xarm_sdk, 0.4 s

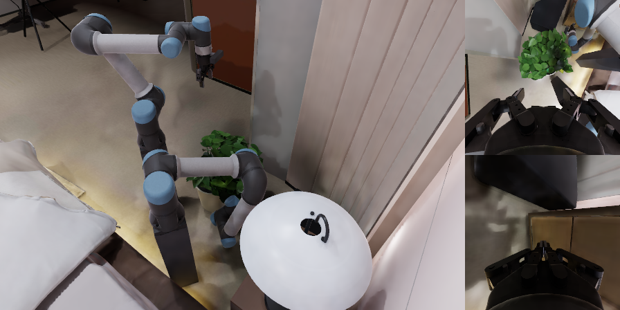R 459 -283 141, 43 -60 -68, 39 -55 74, 1. L 328 252 862, 1 -2 -100, -66 -75 1, 85. Camera 45 -1008 1660, 22 66 -72, 95 -32 0
right.set_servo_cartesian([459.3, -283.0, 140.7, 132.5, -0.4, 35.3])
right.set_gripper_position(10)
left.set_servo_cartesian([327.8, 251.6, 862.0, 179.7, -1.0, -41.6])
left.set_gripper_position(849)

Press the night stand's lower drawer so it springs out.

right.set_servo_cartesian([455.9, -283.1, 133.3, 132.7, -0.2, 35.2])
right.set_gripper_position(0)
